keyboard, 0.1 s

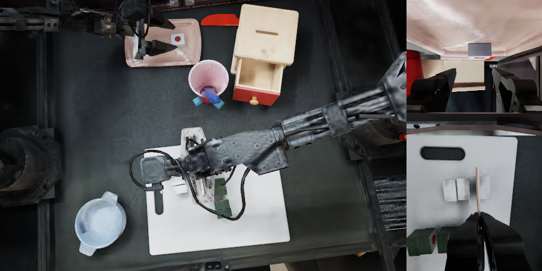R -44 617 39, -28 96 -4, -16 -1 99, 2. L -97 662 410, 90 44 7, -8 -1 100, 57. Camera 714, -1 98 19, 100 1 0

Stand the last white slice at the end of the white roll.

R> x2 L> f1 s1
